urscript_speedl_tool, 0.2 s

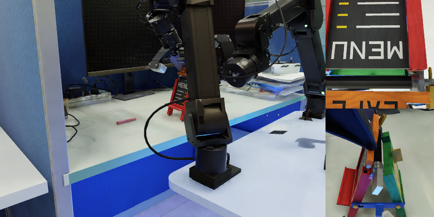R 143 112 780, -48 35 80, 85 -1 52, 26. L 76 100 884, 46 85 26, -49 1 87, 59. Camera 267, 0 26 97, 100 0 0

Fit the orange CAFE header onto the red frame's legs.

speedl(in_tool([0.000, 0.000, 0.000, 0.00, 0.00, 0.00]), a=5) # right
rq_move(179) # right
speedl(in_tool([0.001, 0.001, 0.001, 0.00, 0.00, 0.00]), a=5) # left
rq_move(202) # left
